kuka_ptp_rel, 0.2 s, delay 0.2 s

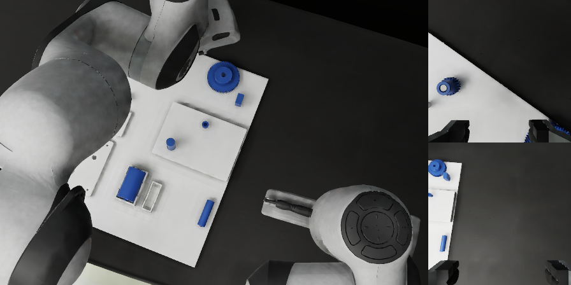R joints 23 -23 -15 -159 -11 143 62, 388 -194 243, 12 0 -99, 0 -100 0, 77. L joints -18 42 6 -102 -5 143 5, 641 111 58, 0 1 -100, 51 -86 -1, 52. Camera 268 -56 1109, 21 6 -98, 28 -96 0

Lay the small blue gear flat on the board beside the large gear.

R: GRIP(77.6)
L: PTP_REL {A1 0.85, A2 1.56, A3 -0.17, A4 0.43, A5 -0.23, A6 1.12, A7 0.16}
L: GRIP(32.0)
